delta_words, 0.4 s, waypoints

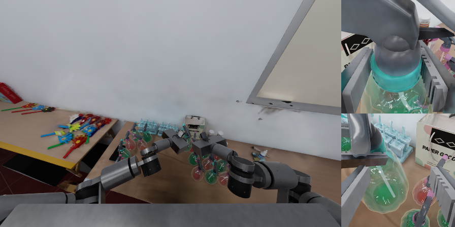R 155 526 381, -29 57 76, 94 1 35, 41. L 105 554 422, 73 37 58, 62 1 -78, 32. Base. Camera 895, 0 66 75, 100 0 0

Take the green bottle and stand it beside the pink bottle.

R right 44 down 101 near 79 cw 8 tipright 1 close 1 L right 0 tipaway 0 close 32 B500500500
